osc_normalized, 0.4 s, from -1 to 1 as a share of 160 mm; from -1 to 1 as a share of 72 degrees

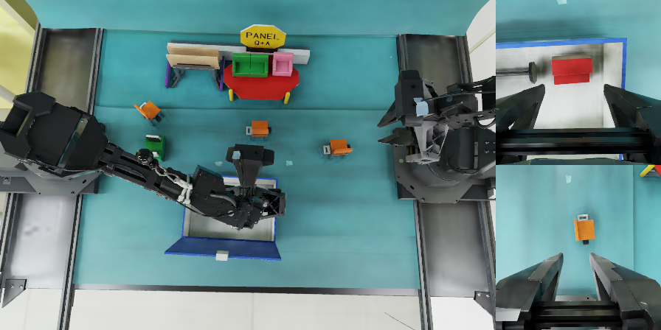R 16 -270 221, 2 48 -88, 100 -1 1, 27. L -101 -12 87, 27 -14 -95, -8 -99 12, 60. Camera -205 1 869, 22 0 -97, 2 -100 0

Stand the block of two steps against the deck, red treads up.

[0.000, 0.000, 0.000, 0.000, 0.000, 0.000, 0.18, 0.048, 0.001, -0.155, 0.005, 0.001, 0.002, -0.81]
